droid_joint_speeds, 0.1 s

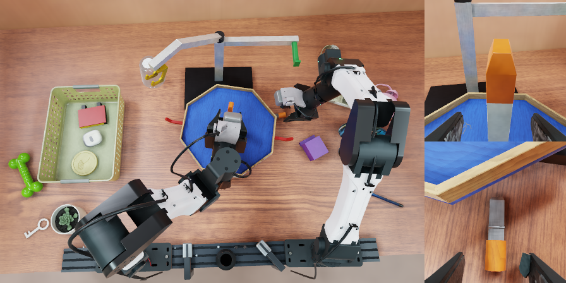R joints -4 131 95 -60 -33 -103, 409 -195 26, -4 55 -84, 100 10 1, 48. L joints -52 100 35 53 -41 -7, 348 -13 161, 97 -18 -15, -18 -98 0, 51. Camera 33 31 895, 32 0 -95, -2 -100 -1

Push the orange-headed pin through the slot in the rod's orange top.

[0.05, 0.02, -0.07, 0.13, -0.01, 0.06, 0.48, 0.00, 0.00, 0.00, 0.00, 0.00, 0.00, 0.44]
